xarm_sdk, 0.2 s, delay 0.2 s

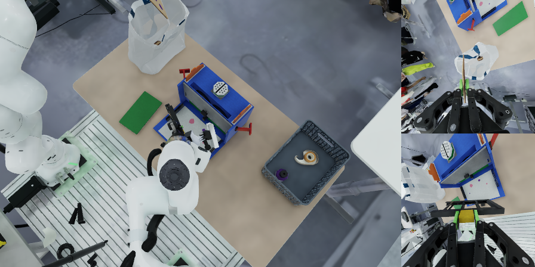R 406 -34 300, 41 36 -84, -30 -81 -50, 35. L 657 401 481, 37 -14 -92, -83 41 -39, 6. Camera 255 -259 1183, 21 20 -96, 68 -73 0
right.set_servo_cartesian([405.8, -33.7, 300.1, -149.3, -12.8, -27.8])
right.set_gripper_position(371)
left.set_servo_cartesian([656.5, 401.3, 481.4, -156.9, 1.7, -115.4])
left.set_gripper_position(68)

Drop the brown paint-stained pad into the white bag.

right.set_servo_cartesian([405.8, -33.7, 299.9, -149.3, -12.8, -27.8])
right.set_gripper_position(0)
left.set_servo_cartesian([668.8, 414.4, 462.7, -155.7, 5.8, -115.2])
left.set_gripper_position(0)
